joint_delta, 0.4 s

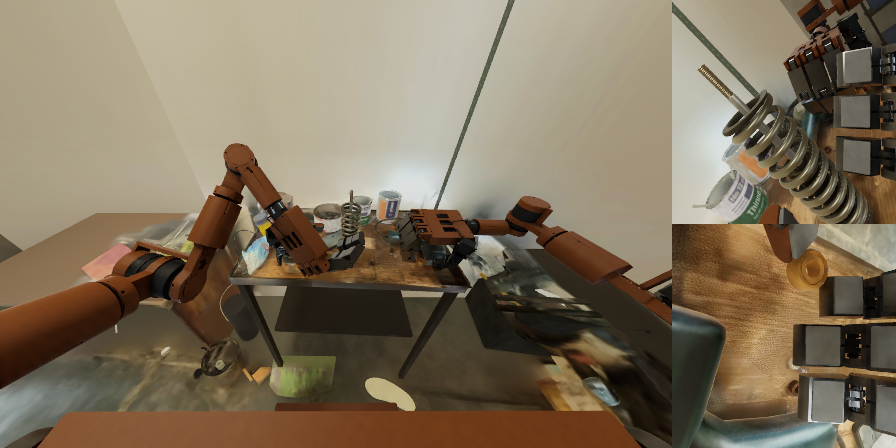R joints -25 45 32 -62 -21 -79 81, 520 -281 71, 2 -5 -100, -78 -63 1, 20, tips -134 -58 126, -133 -92 119, -95 -107 119, -75 -133 107. L joints -153 -95 -75 67 -71 -126 -19, 530 21 195, 89 -46 0, -46 -89 0, 60, tips -135 57 130, -153 124 129, -129 152 128, -102 175 117. Torso joints 631. Base. Head 0 36. Camera 82 1 547, 81 0 -59, 0 -100 0

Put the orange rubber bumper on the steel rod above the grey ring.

R500500503500501500500499i500500500r500500500 L500500500500500500500499t500501500m500500500 B500500500
